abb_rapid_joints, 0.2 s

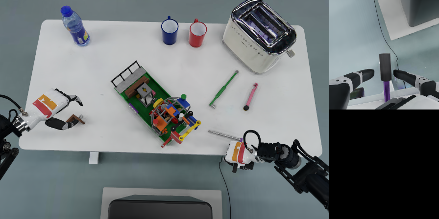R joints 57 -56 -5 85 -124 4 35, 270 -287 10, -30 -15 -94, 30 92 -25, 27, tips -8 107 204, -9 158 208, -16 119 145, -37 123 145, -55 128 144. L joints -52 75 -15 -89 76 3 -29, 402 287 222, -1 -54 -84, 91 -36 22, 51, tips -16 109 186, -13 187 187, 1 134 131, 21 141 129, 39 150 128. Camera 182 -12 1023, 29 1 -96, 4 -100 0
T_ROB_R: MoveAbsJ [57.1,-56.0,-5.1,85.3,-123.8,3.5,35.2], vmax, fine, tool0;
T_ROB_R: g_MoveTo 27.0;
T_ROB_R: Set_thumb [-7.7,107.0,204.3];
T_ROB_R: Set_index [-8.9,157.5,207.8];
T_ROB_R: Set_middle [-16.2,119.0,145.0];
T_ROB_R: Set_ring [-36.5,123.4,144.8];
T_ROB_R: Set_little [-55.0,128.1,144.2];
T_ROB_L: MoveAbsJ [-52.1,75.2,-15.4,-88.7,76.1,2.6,-29.0], vmax, fine, tool0;
T_ROB_L: g_MoveTo 50.9;
T_ROB_L: Set_thumb [-16.3,109.3,185.7];
T_ROB_L: Set_index [-12.5,186.6,187.5];
T_ROB_L: Set_middle [1.1,134.2,130.9];
T_ROB_L: Set_ring [20.6,141.0,129.4];
T_ROB_L: Set_little [38.6,150.0,128.4];

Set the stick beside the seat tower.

T_ROB_R: MoveAbsJ [57.5,-55.7,-5.6,85.3,-123.8,3.8,34.8], vmax, fine, tool0;
T_ROB_R: g_MoveTo 0.0;
T_ROB_R: Set_thumb [-7.7,113.2,203.0];
T_ROB_R: Set_index [-8.7,151.9,205.3];
T_ROB_R: Set_middle [-16.1,119.1,144.8];
T_ROB_L: g_MoveTo 57.5;
T_ROB_L: Set_thumb [-16.3,109.4,185.7];
T_ROB_L: Set_index [-12.5,186.5,187.5];
